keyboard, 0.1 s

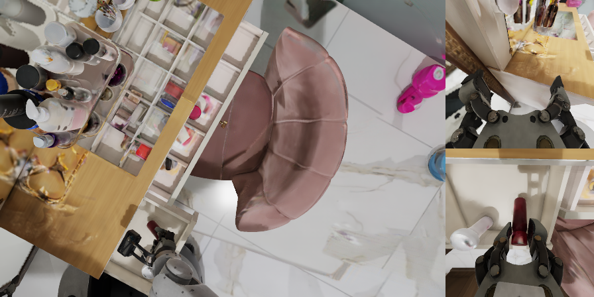R -200 1200 -403, -28 95 16, 49 0 87, 33. L -641 1091 -462, 15 26 96, 99 1 -15, 121. Camera 1312, -1 99 -11, 100 1 0

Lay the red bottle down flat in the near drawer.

R> a2 f1 i2 j3 x33
